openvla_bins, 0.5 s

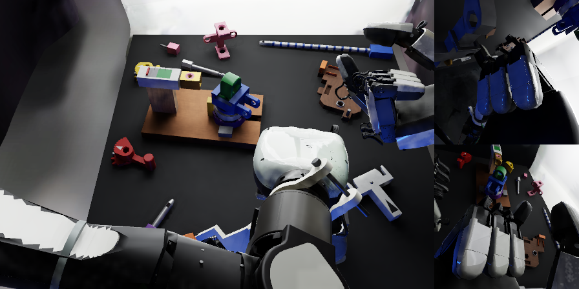R 173 -118 443, -45 -68 58, 58 -72 -39, 26, tips 40 98 67, 43 46 72, 23 74 4, 38 72 -9, 49 71 -26. L 120 86 440, 67 46 59, 7 -83 56, 62, tips 31 -116 77, 32 -27 80, 17 -76 7, 31 -76 -4, 42 -80 -24. Camera 463, -3 -56 -83

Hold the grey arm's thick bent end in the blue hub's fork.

133 160 110 79 146 120 91 128 128 128 128 128 128 128 128 128 128 128 128 128 128 128 129 116 122 130 129 128 50 128 128 128 128 128 128 128 128 128 128 128 128 128 128 128
